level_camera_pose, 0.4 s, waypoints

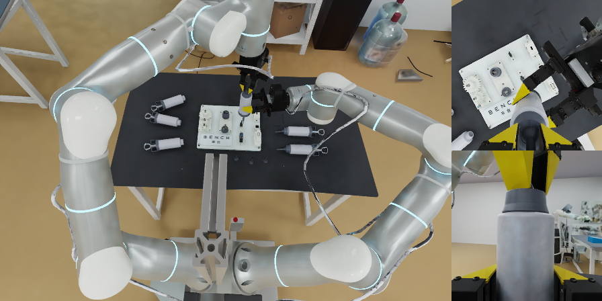R 96 788 661, -99 0 -13, -13 0 99, 43. L 97 704 661, -1 100 0, 85 1 -52, 18. Camera 1034, 2 87 49, 100 -3 0
R524697415401500487487500599043 L524676415499600500585501448018

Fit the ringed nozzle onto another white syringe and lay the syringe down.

R524697415401500486486500599028 L525663419499600500585501448019
